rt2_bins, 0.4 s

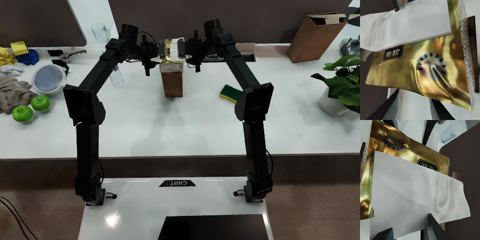R 550 -50 210, 43 64 -64, 82 3 58, 35. L 547 68 200, 47 -59 -66, -83 -4 -56, 35. Camera -156 -20 835, 51 -1 -86, -2 -100 0

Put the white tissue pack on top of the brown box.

0 128 99 126 128 131 128 152 125 155 131 124 131 133 151
